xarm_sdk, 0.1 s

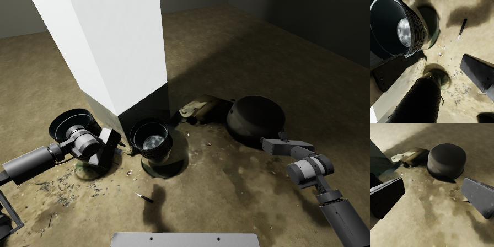R 630 -397 448, 76 0 -65, -3 -100 -4, 86. L 610 324 359, 32 -13 -94, -92 22 -34, 86. Base. Head 0 48. Camera 151 -1 1102, 67 0 -75, 0 -100 0
right.set_servo_cartesian([630.4, -397.2, 448.4, -176.8, -49.6, -4.4])
right.set_gripper_position(850)
left.set_servo_cartesian([609.6, 324.4, 359.3, -160.3, -2.8, -104.3])
left.set_gripper_position(850)
base.move(0.0, 0.0, 0.0)
head.move(0.0, 48.5)

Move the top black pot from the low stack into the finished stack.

right.set_servo_cartesian([630.3, -397.4, 448.4, -176.7, -49.6, -4.4])
left.set_servo_cartesian([609.7, 324.4, 359.4, -160.3, -2.8, -104.3])
base.move(9.7, -0.6, -1.0)
